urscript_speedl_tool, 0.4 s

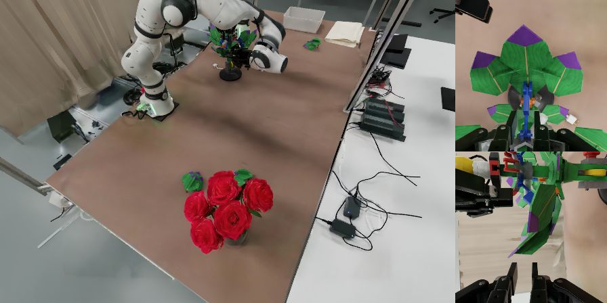R -12 602 1124, -74 18 65, 13 98 -12, 23. L -25 582 1271, 1 100 -1, -95 1 30, 24. Camera 866, -2 80 60, 100 3 0

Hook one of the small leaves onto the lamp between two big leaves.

speedl(in_tool([0.000, 0.000, 0.000, 0.00, 0.00, 0.00]), a=5) # right
rq_move(189) # right
speedl(in_tool([0.000, 0.000, 0.002, 0.00, 0.00, 0.00]), a=5) # left
rq_move(185) # left
